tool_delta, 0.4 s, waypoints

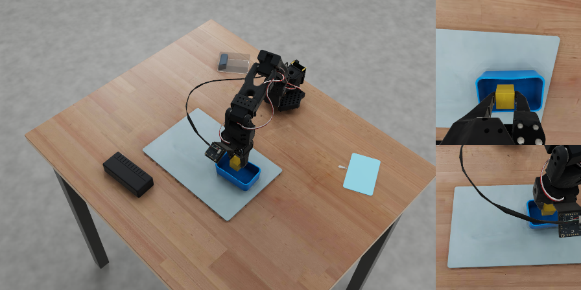R 42 979 714, 0 100 0, 76 0 -65, 23. Camera 1027, -1 79 62, 100 1 0

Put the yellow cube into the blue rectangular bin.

R496503513499498500477
